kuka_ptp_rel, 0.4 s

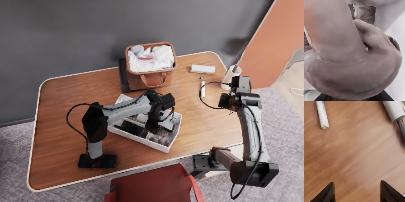R joints -6 61 66 -66 7 11, 247 -355 220, 46 -16 -87, -33 -95 0, 49. L joints -60 107 90 -76 11 47, 142 1 125, -18 -6 -98, -94 30 15, 40. Camera -183 7 956, 51 2 -86, 1 -100 -1

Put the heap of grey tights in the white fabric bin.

R: GRIP(48.4)
L: PTP_REL {A1 -0.33, A2 1.27, A3 -6.90, A4 7.66, A5 -0.06, A6 0.14}
L: GRIP(0.0)
